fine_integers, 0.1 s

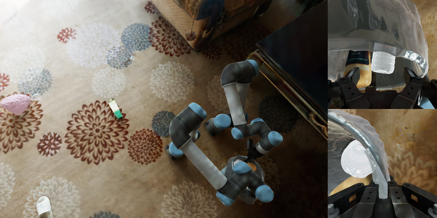R -311 -171 271, -26 42 -87, 47 -73 -49, 6. L -340 -74 348, 16 -26 -95, 84 54 0, 74. Camera -12 331 1455, 26 -15 -96, -50 -87 0
-31105,-17105,27069,-25335,-7362,1941,642,-33986,-7395,34774,13797,25091,-2147,7417

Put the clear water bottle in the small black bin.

-31100,-17104,27068,-25341,-7357,1934,19,-34482,-6648,39655,13753,25121,-2169,7429
